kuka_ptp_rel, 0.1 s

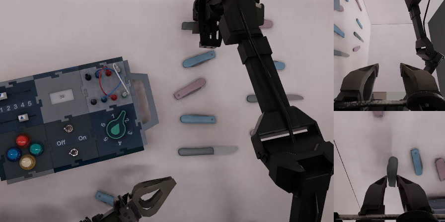R joints 9 56 -41 4 70 102, 580 -177 57, 7 11 -99, -100 7 -6, 22. L joints -59 22 60 1 -83 90, 216 -76 194, 50 -87 0, 0 1 100, 44. Camera 301 -4 844, 8 -11 -99, -4 -99 11

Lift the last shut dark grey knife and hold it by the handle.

R: PTP_REL {A1 1.01, A2 -4.64, A3 5.75, A4 -1.15, A5 -0.75, A6 -2.90}
R: GRIP(0.0)
L: GRIP(43.6)
